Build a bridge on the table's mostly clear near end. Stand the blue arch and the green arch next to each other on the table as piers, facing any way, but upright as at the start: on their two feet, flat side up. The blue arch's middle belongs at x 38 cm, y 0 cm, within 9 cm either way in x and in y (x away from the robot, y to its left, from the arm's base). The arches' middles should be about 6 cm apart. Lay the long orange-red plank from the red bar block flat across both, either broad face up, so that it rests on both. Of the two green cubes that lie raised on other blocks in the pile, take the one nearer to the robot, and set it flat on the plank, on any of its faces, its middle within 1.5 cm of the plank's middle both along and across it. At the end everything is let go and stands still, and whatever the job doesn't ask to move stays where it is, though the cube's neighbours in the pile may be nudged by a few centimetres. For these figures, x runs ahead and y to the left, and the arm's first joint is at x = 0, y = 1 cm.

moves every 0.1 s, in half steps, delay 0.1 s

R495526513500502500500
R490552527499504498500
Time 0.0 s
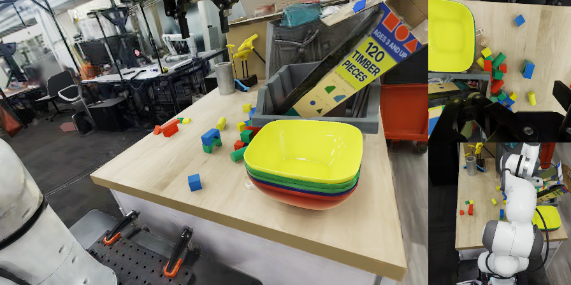C529 R499512374496600503411495545088e414444291

R484576540499508498500
R480590551499510498500
R479588549500510497500
R479588549502510499500
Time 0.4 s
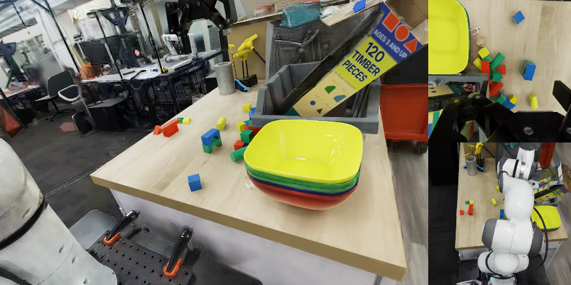C529 R497523379497600501412497547088e415444293

R479586549502512499500
R479582549502512499500
R477584551503512498500
R476584553504512499500
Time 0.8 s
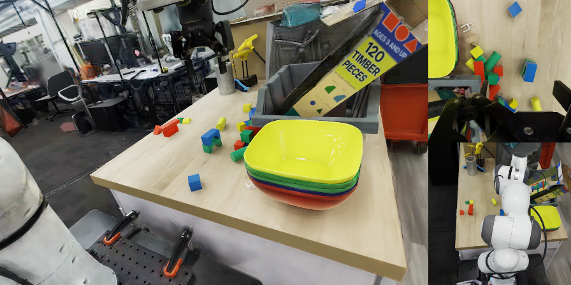C529 R495535385498600500414499551088e417443298

R477582551504512499500
R477584551503512500500
R477586551502512499500
R479584549502512499500
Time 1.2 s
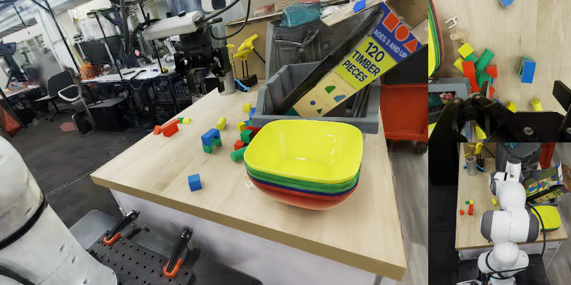C529 R492547391499600500416499554088e420443304

R477586551502512499500
R479582549503510500500
R481574545503510500500
R485558538503510500500
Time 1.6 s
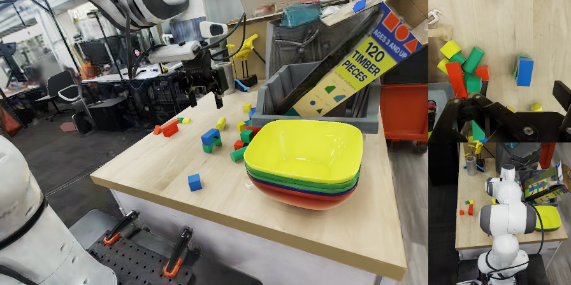C529 R489560398500600499418500557088e423444311

R487548534503508500500
R488538528503508500500
R488532525504508499500
R490528524504508499500
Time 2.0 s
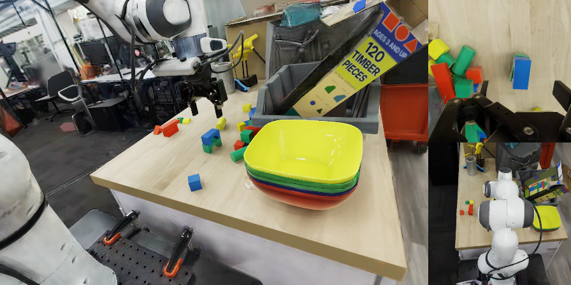C529 R488566401500600498419501559088e426444316

R491524521504506499500
R488522518503506500500
R490520517503506500500
R490520517504506502500
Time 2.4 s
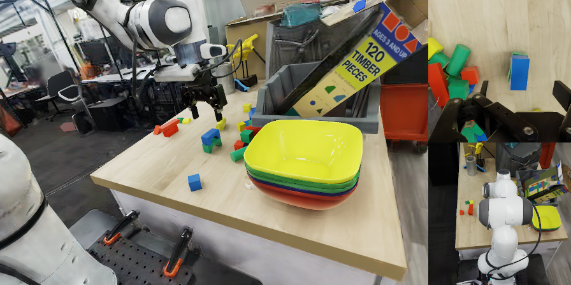C529 R487569403500600498420501560088e427445319

R490518517504506502500
R492512516504504502500
R494508512
R494502512
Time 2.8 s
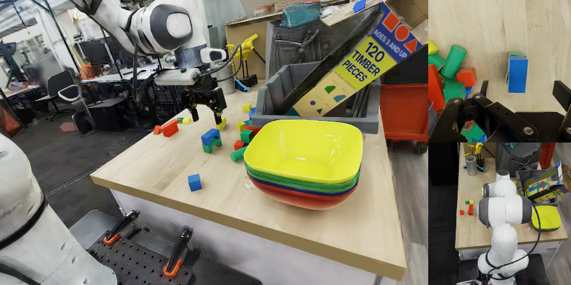C529 R487572403500600498420501561088e427445320

R495500511
R495500511
R495500511
R497500510
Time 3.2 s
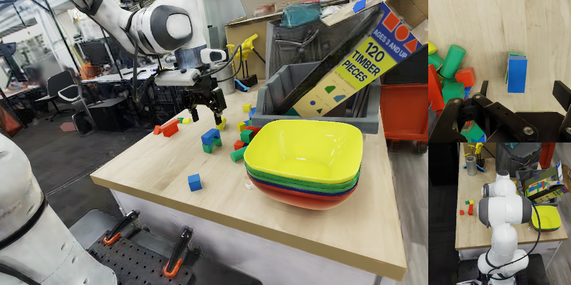C529 R487572404500600499421500561088e428445321

R497500507
hold
hold
hold
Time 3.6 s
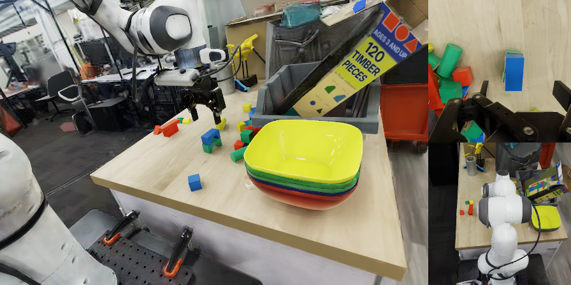C529 R486572405499600500421499562088e428445321

hold
R502526496499500498472
R504550492499498498472
R503558490499498498475
R503556490500498500485
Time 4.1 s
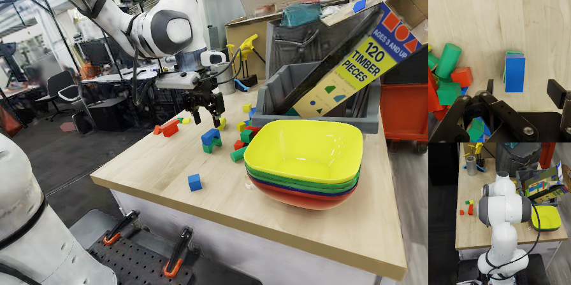C529 R487576405500600500421500562066e429446323

R503540493500498500494
R504526495
R501516494
R501510494
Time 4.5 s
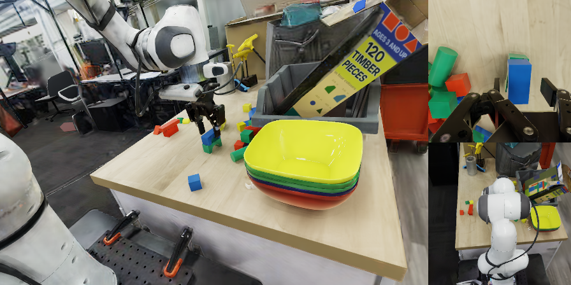C529 R487582405500600500422500562060e430447326

R501506494
R501504494
R501504494
R500504493
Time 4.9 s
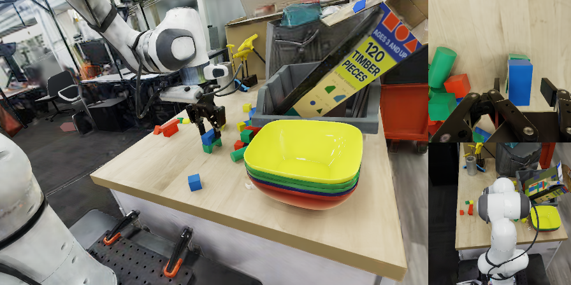C529 R487582405500600500422500562060e431447327

R500502493500496500460
R500502493500496500460
R501500494500496500460
R501500494500496500460
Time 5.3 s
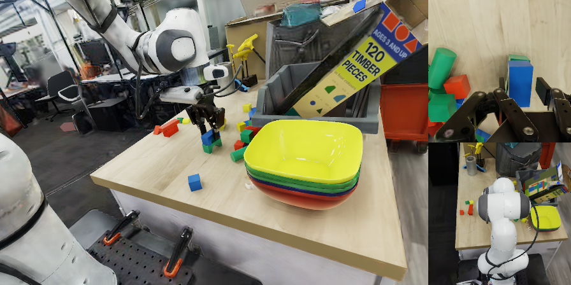C529 R487583404500600500422500562038e431447327

R502500496500496500462
R502500496500498500469
R502500496500500500469
R502500496500500500469
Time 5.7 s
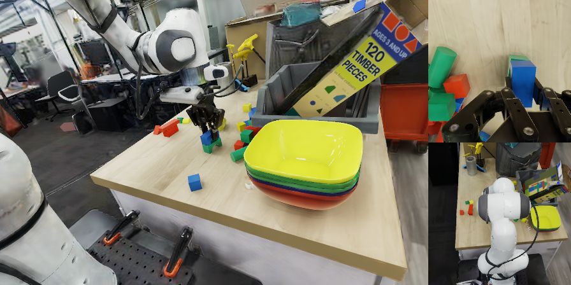C529 R487583404500600500421500561031e431447327

R502500496
R502500496
R502500496
hold
R500482497
R499464498
R499436498
R496412498
R495422496
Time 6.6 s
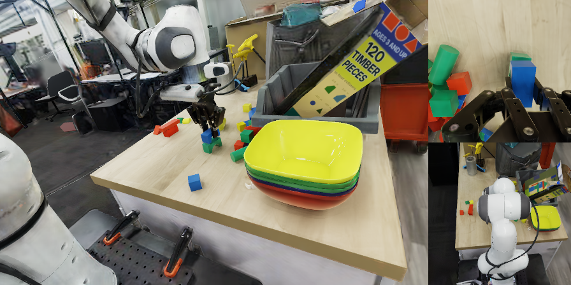C529 R487579404500600501421500561031e430446325

R497440495
R498464494
R501482494
R501488494494500502490
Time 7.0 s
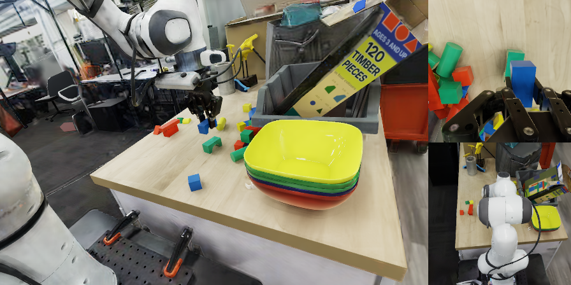C529 R487573404500600503421499561031e427445320

R501490494494500502490
R503488498
R504488499
R504492502
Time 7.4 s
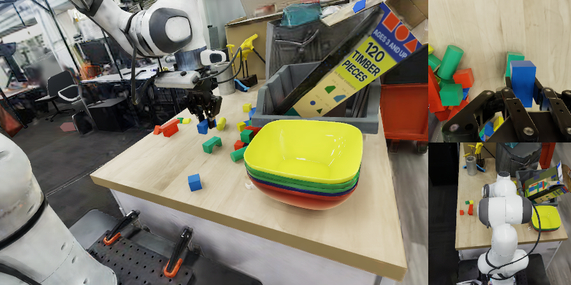C529 R487572404499600501421499561031e427445320

R503496500
hold
hold
R475502486500490500490
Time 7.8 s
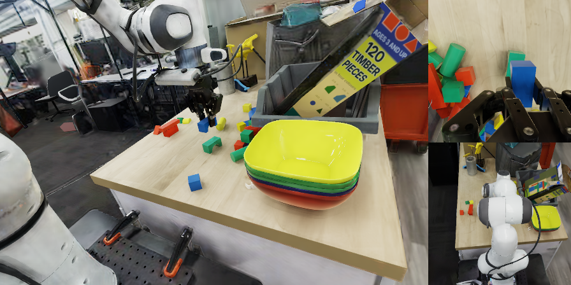C529 R487571404499600500420500561031e427445320

R452502470500480500490
R428502453502468499490
R409500444502460499490
R418498450504466499490
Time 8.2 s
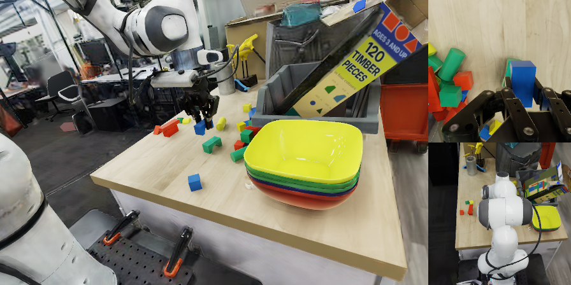C529 R481572399499600498415501552031e425444316

R415502449504464499490
R414508448506462498490
R426510457506466498490
R435532463507464500490
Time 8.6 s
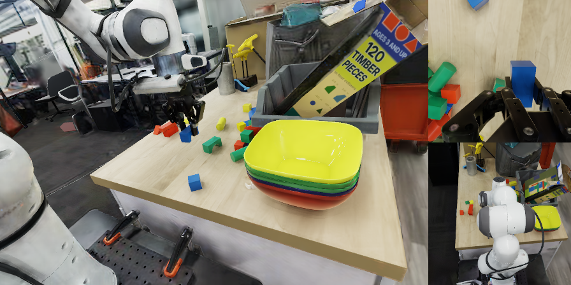C529 R471572392499600497407500538031e420443308

R446548472509462499490
R456554479509466499490
R470558489507472500490
R482554498506480498490
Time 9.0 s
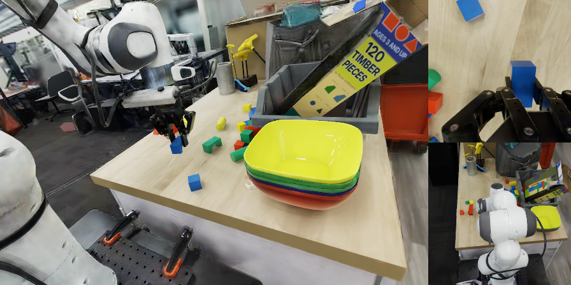C529 R464578387499600497403500524031e419443305

R492550506506484498490
R496548508506486498490
R497544510506488498490
R497538510504490499490
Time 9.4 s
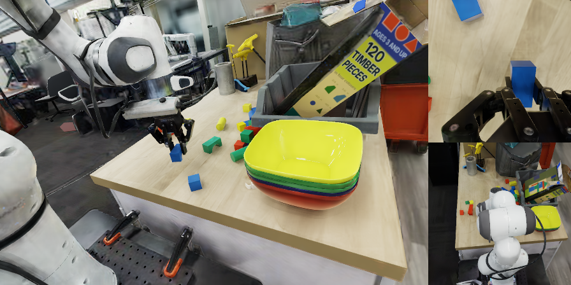C529 R463583387500600498402500518031e420443308

R497532510506492501490
R498530511506494501490
R500530510507494500490
R498530511507496500490
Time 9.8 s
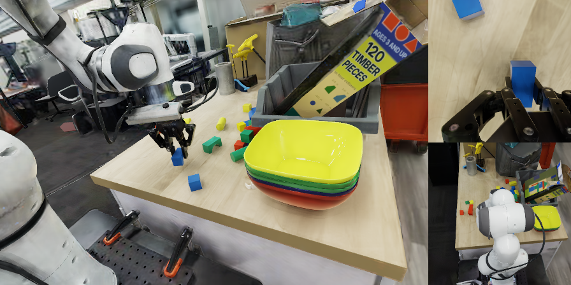C529 R464586387500600497401500516031e421443311

R497526510507496500490
R494520509506498501490
R494516509506498501490
R494512509506498501490
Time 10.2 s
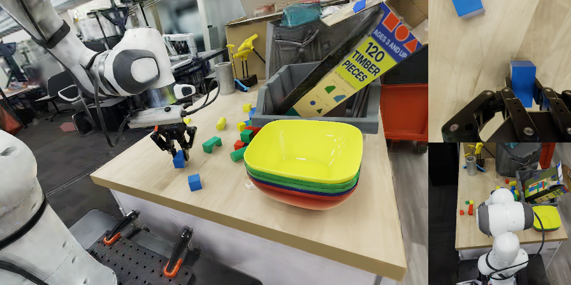C529 R464588387500600497401500516031e422444312

R495512511507498500490
R495512511507498500490
R496512508
R495508503
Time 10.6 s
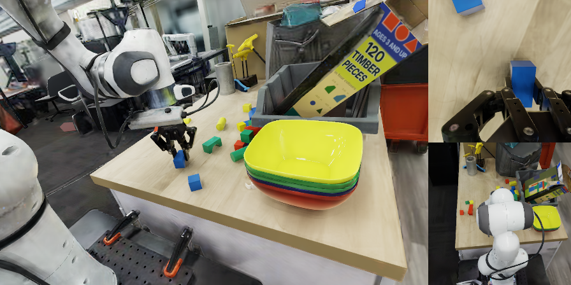C529 R463589388500600499401501515031e422444313

R497504502
hold
hold
hold
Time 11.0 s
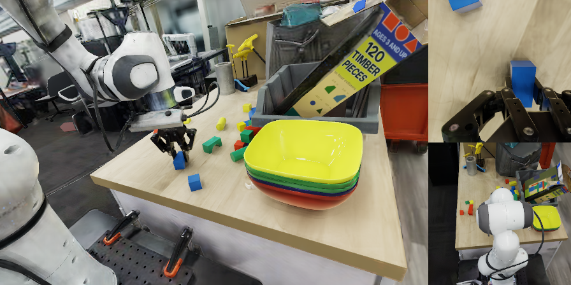C529 R463590388500600500401500515031e423444314

R500498500500500500529
R500498500500500500529
R500498500500500500529
R500498500500500500522
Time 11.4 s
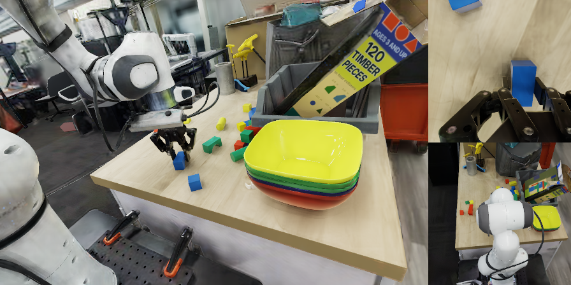C529 R463590388500600500401500515047e423444314

R500498500500500500513
hold
hold
hold
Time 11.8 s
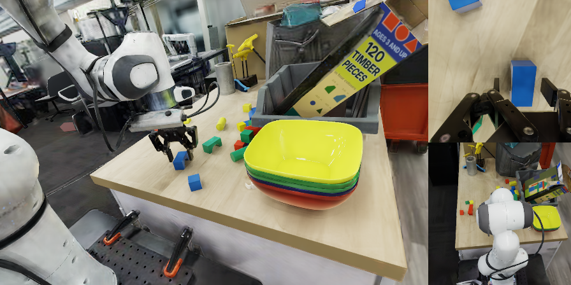C529 R463590388500600500401500515061e422444313

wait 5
R500470500
R500442500
R511408505498514501500
R521384509498526501500
R546402524497538500500
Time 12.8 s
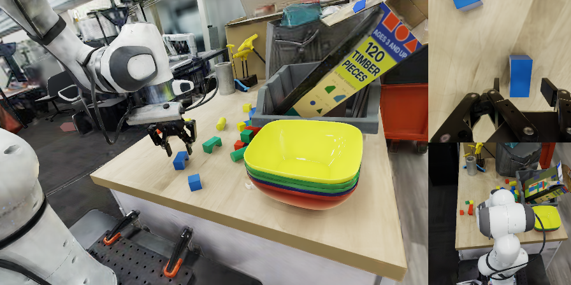C529 R463581390499600501402499518061e420443308

R566432532497544500500
R571466531494540499500
R576502535491540501500
R575526537490538502500
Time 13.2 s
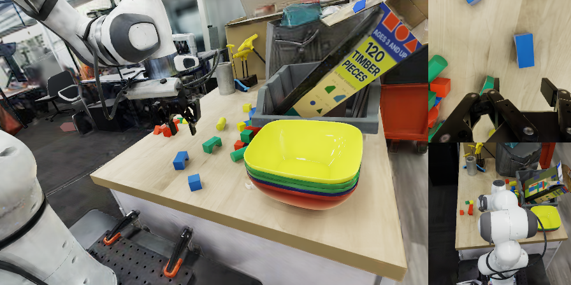C529 R472571395501600505407499536061e420443306

R573538537490536502500
R558538530490528502500
R550538529492526503500
R542536524494524502500
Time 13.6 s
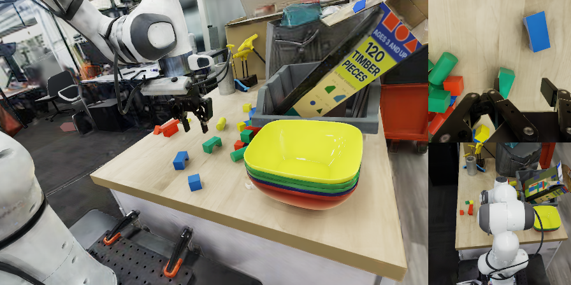C529 R479574399500600502412499548061e424444314

R538534522496522501500
R535532519497518500500
R533530519497516500500
R530528515497516500500
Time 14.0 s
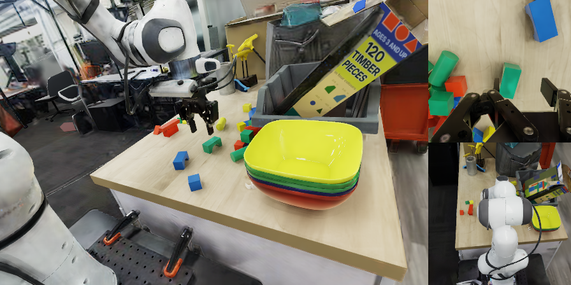C529 R482577401499600501416499554061e427445319

R529526516497516500500
R528526515497514500500
R528526515497514500500
R522522511497512500500
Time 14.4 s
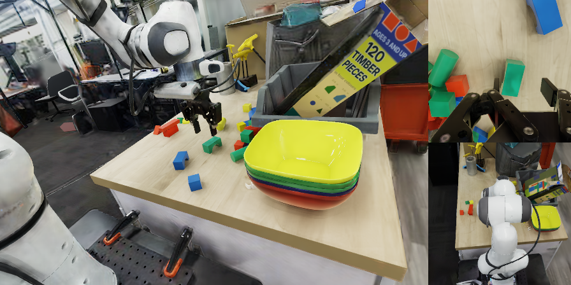C529 R484579403499600501418499558061e428446322

R519520509497510500500
R516516506497508500500
R513514505497506500500
R513512505499506498500
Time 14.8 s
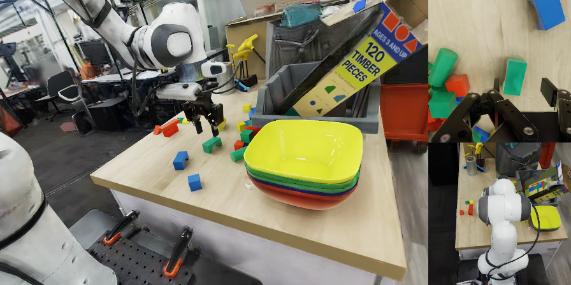C529 R485580403499600501419499559061e429446324

R512512504
R512512504
R507510503
R504506502
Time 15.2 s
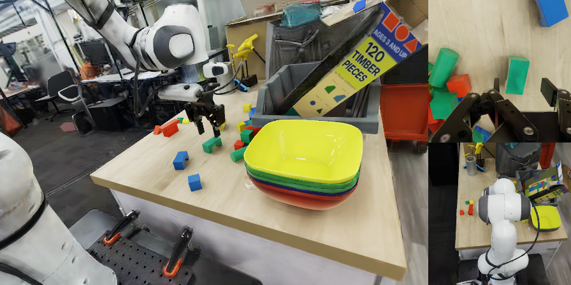C529 R487581403500600501421499561061e430447325

hold
hold
hold
hold
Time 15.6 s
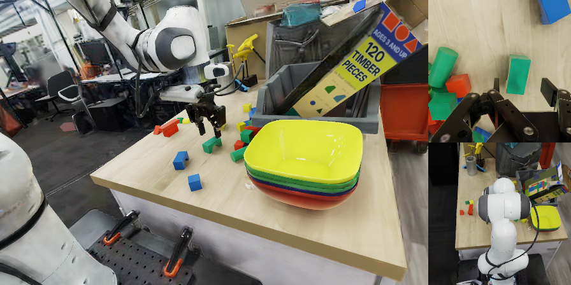C529 R487582404500600500421499562061e430447326

hold
R500498497
R500498497
hold
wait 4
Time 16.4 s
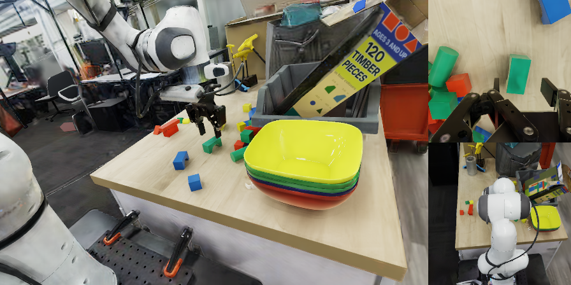C529 R487581404500600500421500561061e430447326

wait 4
R498514497500512500500
R497530495500526500500
R497540495498522501500
R498548497498514501500
R497544500498506501500
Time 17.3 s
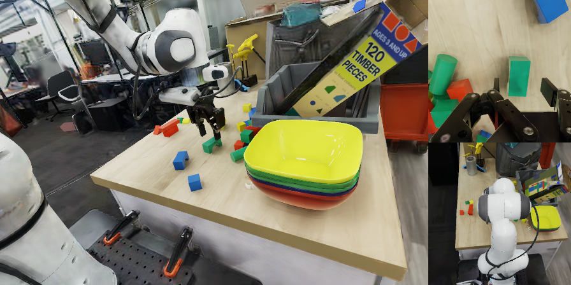C529 R487584403500600500427500568061e431447327

R500540503
R500532503
R498526504
R498522504
